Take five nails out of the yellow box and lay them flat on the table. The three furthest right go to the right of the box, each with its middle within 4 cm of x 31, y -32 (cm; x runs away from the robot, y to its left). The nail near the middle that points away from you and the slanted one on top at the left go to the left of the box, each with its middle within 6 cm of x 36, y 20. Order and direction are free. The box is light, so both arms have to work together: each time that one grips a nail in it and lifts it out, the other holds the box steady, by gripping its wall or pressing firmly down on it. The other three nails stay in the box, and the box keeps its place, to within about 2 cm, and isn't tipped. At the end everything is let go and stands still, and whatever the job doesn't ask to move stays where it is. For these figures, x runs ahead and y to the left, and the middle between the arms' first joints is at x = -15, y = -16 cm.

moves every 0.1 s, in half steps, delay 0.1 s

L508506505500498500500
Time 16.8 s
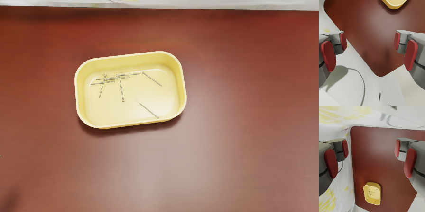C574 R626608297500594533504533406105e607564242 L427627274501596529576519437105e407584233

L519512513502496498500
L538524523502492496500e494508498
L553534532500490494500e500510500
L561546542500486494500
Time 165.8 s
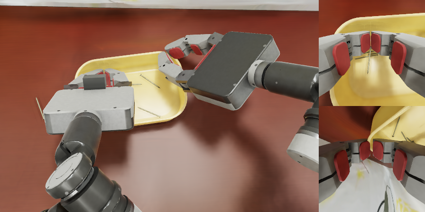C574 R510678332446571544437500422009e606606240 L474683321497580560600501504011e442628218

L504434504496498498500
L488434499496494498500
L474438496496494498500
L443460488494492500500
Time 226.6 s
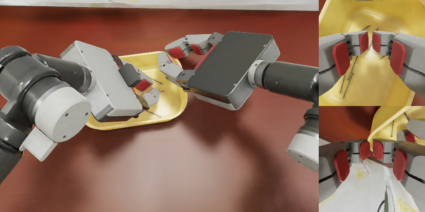C574 R510678332446571545437500422009e606606240 L500689314541588524549501413017e435605234

hold
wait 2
L498500500500500500493
L498502500500500500493
L498502500
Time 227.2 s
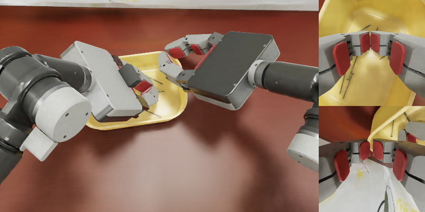C574 R510678332446571545437500422009e606606240 L500689314541588524549501413011e435605234

L494500500
L492500499
L492500499
L494500498
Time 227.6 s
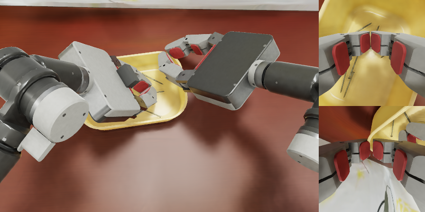C574 R510678332446571545437500422009e606606240 L499689314541588524549501413010e435605234

L492502499
L492502499
L490500499498498500500
L490500499498496500500
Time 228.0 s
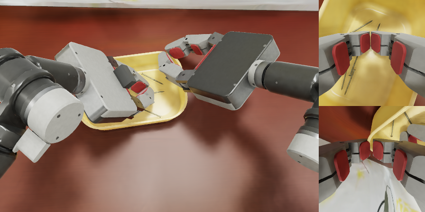C574 R510678332446571545437500422009e606606240 L498689314541588524549501413010e434606234

L494502498
L494500500500498502500
L494500498
L494500498500496500500
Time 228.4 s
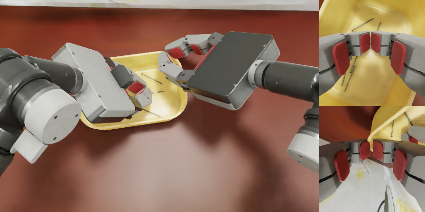C574 R510678332446571545437500422009e606606240 L496689313540589524551500414010e433607233

L494500500
L494502500
L494500500
hold
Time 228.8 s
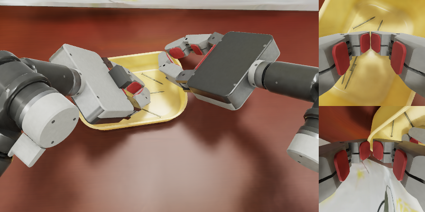C574 R510678332446571545437500422009e606606240 L495689313539589525553500415010e432608233

L496500500500498500500
L496502498
L494502498500498502500
L494500498
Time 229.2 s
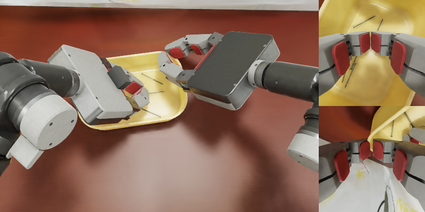C574 R510678332446571545437500422009e606606240 L494689313539589525553500415010e432608233

L496500498500498500500
L494502498
L494502500498498500500
L496500500
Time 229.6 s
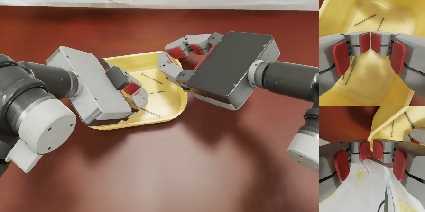C574 R510678332446571545437500422009e606606240 L493689313538589525554501416010e431609232

hold
hold
hold
L508494501502502498500
L516488503504508496500
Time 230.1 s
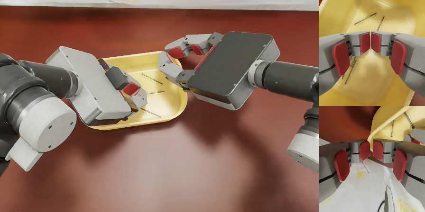C574 R510678332446571545437500422009e606606240 L493689313538589525554500416010e431609232

L522494504502508498500
L524498504500504500500
L526498504500506500500
L522498502
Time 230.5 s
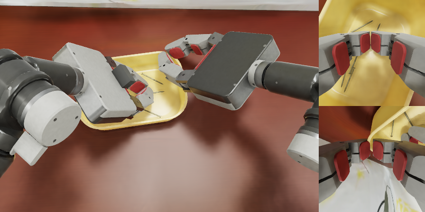C574 R510678332446571545437500422009e606606240 L498688313541588524551500414010e433607233

L512502501
L504508502
L502506500
hold
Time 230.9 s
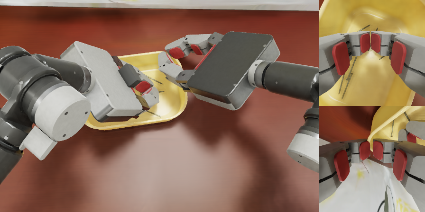C574 R510678332446571545437500422009e606606240 L500689314541588523550500413010e435605234

L500502500
L500504500
L498502496
L495500492
L491502493
